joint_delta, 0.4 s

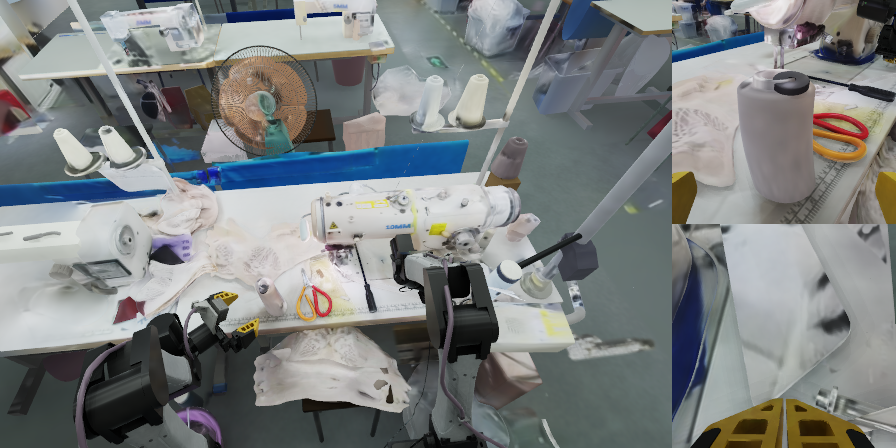R joints 1 119 71 -32 46 80, 390 -342 27, 13 -71 -69, -99 -13 -5, 0. L joints 20 104 22 60 70 19, 335 190 99, 63 -77 -13, -77 -63 3, 89. Camera -52 -22 871, 64 -4 -77, -8 -100 -2

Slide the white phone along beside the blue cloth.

R496518500509481521500 L500500500500500500501
